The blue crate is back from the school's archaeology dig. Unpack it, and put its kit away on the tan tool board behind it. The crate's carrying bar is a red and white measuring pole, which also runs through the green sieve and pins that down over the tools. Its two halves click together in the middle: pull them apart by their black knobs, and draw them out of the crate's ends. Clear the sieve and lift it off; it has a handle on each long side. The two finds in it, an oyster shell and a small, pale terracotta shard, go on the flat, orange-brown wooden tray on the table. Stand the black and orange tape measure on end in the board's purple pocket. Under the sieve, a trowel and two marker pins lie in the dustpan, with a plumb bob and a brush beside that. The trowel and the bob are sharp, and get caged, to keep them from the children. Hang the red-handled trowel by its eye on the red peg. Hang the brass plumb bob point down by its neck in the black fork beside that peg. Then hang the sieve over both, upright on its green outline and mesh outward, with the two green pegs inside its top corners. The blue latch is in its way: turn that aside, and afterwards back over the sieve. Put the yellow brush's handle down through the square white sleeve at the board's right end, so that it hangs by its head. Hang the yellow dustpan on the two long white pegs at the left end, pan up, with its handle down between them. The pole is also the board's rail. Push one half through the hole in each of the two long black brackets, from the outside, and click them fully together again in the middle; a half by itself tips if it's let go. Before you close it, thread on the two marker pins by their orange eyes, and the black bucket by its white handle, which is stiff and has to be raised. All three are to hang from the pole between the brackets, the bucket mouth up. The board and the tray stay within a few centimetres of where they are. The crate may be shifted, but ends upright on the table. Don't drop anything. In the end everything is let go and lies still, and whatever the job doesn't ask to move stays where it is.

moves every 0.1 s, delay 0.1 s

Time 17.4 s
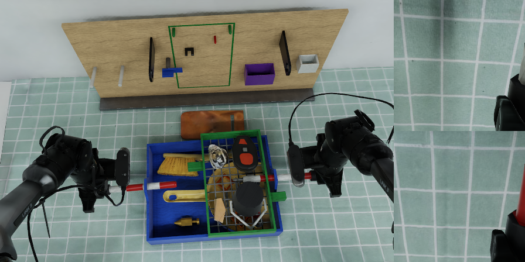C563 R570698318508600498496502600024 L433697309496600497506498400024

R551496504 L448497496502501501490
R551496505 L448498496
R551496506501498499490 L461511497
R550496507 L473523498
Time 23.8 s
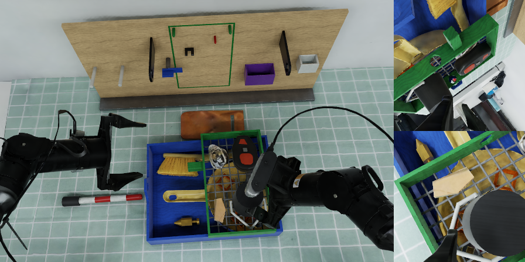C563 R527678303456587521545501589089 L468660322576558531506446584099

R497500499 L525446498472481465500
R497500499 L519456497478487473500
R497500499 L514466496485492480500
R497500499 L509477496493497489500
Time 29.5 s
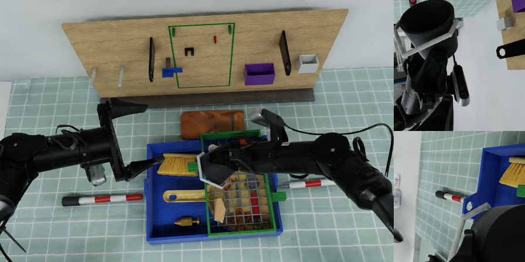C563 R507664318420557522559580510065 L476642322587536535470482594099

R495461535474524531490
R498468528481517525490
R499475519487511518490
R499482509494505511490 L521505505498504500500
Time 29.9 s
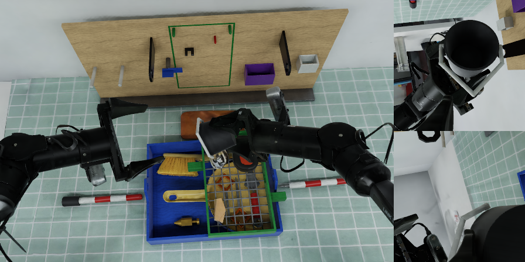C563 R505656329414540532532591474065 L476642322587536535470482594099

R499487503498501506490 L543510510497509501500
R499489501500499504490 L542513512496508501500
R499490500 L531514512496504501500
R499490500 L514511509497501501500
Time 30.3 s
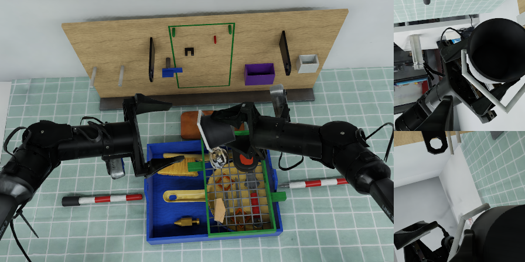C563 R505655331413537534527591469065 L488644323590536525479483596099

R499490500 L506507507
R499490499 L501506506
R499490499 L500506505
R499490499 L499506505
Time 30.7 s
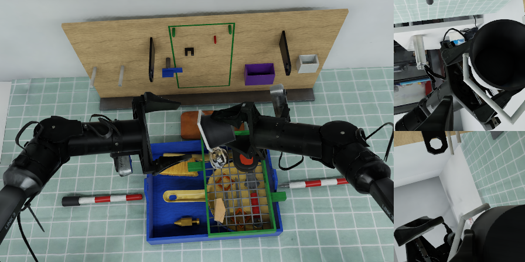C563 R506655331413537533527591469065 L491645324590536524481484597099

R499490499 L499506505
R499490499 L499506505
R499492500 L499506505
R499494500 L499506505
R499497500 L499504504
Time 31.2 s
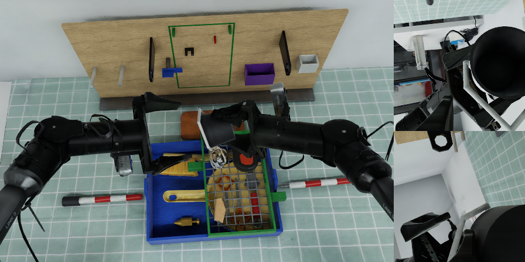C563 R505653331412535533525592469065 L491645325590537524481484597099

R500498500 L499503502
R500498500 L500501501
hold
hold
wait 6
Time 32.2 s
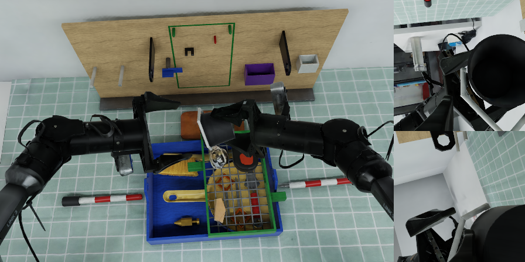C563 R505653331412535533525592469065 L490646325589537525480485597099

L513505503500500499500
L525510506500499498500
L521509505
L511504504
L502501502
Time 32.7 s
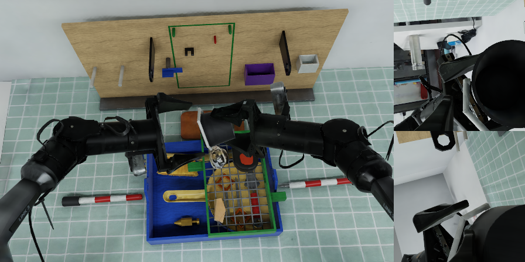C563 R505653331412535533525592469065 L496649327590536525478487597099

hold
hold
hold
L504502500
L508504501
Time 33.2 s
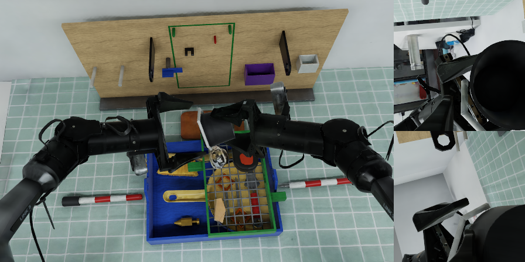C563 R505653331412535533525592469065 L497649327590536525478486597099

L511504502
L511504503
L512503504
L512502504
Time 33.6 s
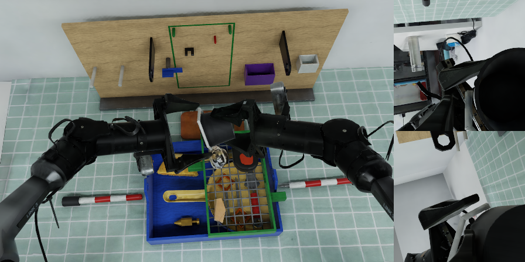C563 R505653331412535533525592469065 L500651327590537525478487597099

L508500503
L504499502
L501498501
L501497501
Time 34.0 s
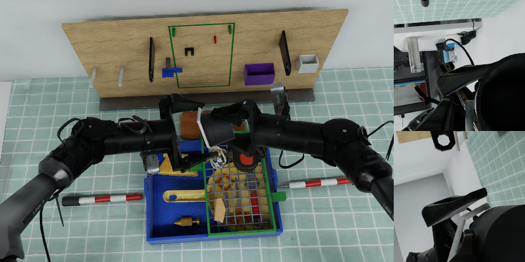C563 R505653331412535533525592469065 L503652328590537525478487597099

L501498501
L500498501
L500498501
L500498500
L500498501
L500498501
L500497501
L500497500
L500498500
L500498500
L500498500
L500498500
L500498500
L500498500
L500498500
L500498501
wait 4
L500500500500500499460
